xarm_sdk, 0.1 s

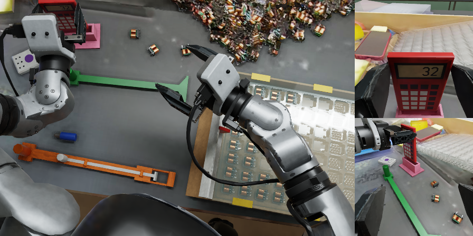R 294 122 146, 13 97 -19, 99 -13 -2, 79. L 299 359 133, 85 51 -11, 51 -86 0, 62. Camera 100 17 724, 20 11 -97, 47 -88 0
right.set_servo_cartesian([293.8, 122.1, 145.7, -175.3, -79.1, 77.6])
right.set_gripper_position(841)
left.set_servo_cartesian([299.1, 358.9, 133.4, -177.5, -83.9, 28.3])
left.set_gripper_position(656)

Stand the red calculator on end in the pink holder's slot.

right.set_servo_cartesian([293.5, 122.3, 145.9, -175.2, -79.1, 77.6])
right.set_gripper_position(849)
left.set_servo_cartesian([301.4, 352.2, 135.3, -186.6, -85.1, 36.2])
left.set_gripper_position(529)
